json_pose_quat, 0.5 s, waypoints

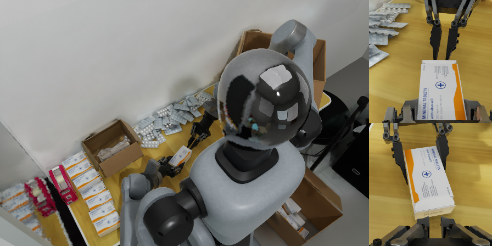R 347 -101 51, -9 69 -72, 99 13 0, 13. L 325 -29 47, 28 -80 -53, -94 -34 0, 52. Camera -220 318 1216, 48 -33 -81, -57 -82 0
{"right": {"position": [0.347, -0.101, 0.051], "rotation": [0.282, -0.611, -0.698, -0.245], "gripper": 0.013}, "left": {"position": [0.325, -0.029, 0.047], "rotation": [0.281, 0.716, -0.504, 0.394], "gripper": 0.052}}

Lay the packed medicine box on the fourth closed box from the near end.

{"right": {"position": [0.350, -0.103, 0.044], "rotation": [0.312, -0.562, -0.728, -0.240], "gripper": 0.012}, "left": {"gripper": 0.048}}
